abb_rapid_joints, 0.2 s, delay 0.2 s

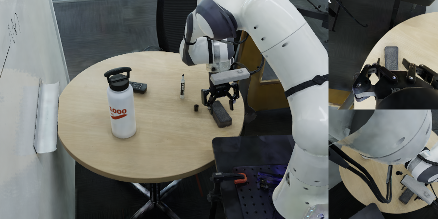R joints -43 49 -32 -112 33 129 -21, 475 125 33, -35 -10 -93, -24 97 -1, 80. Camera -588 398 1010, 74 -4 -67, -6 -100 -1
MoveAbsJ [-42.7,49.0,-32.3,-111.6,32.7,128.7,-21.0], vmax, fine, tool0;
g_MoveTo 79.6;

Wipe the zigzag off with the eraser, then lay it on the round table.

MoveAbsJ [-44.3,51.2,-31.0,-109.2,33.5,129.5,-21.5], vmax, fine, tool0;
g_MoveTo 79.9;
